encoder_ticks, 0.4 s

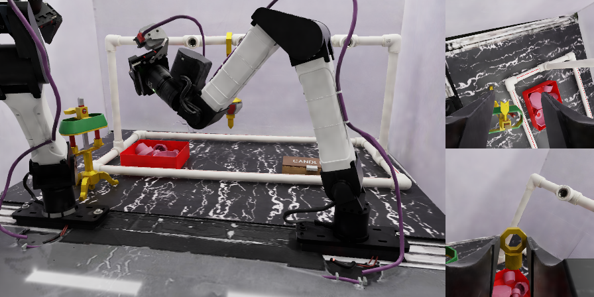R joints 75 108 60 76 18 -31, 209 190 312, 52 74 43, 66 -66 35, 34. L joints 25 56 97 -80 -22 -46, 157 423 376, 50 63 -60, 87 -31 39, 60. Camera -589 -155 383, 94 15 -31, 16 -99 0
2898,3279,2726,2909,2251,1693,34,2329,2689,3153,1134,1802,1526,60

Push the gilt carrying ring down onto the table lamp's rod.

2956,3500,3016,2948,2204,1927,20,2329,2689,3153,1134,1802,1526,60
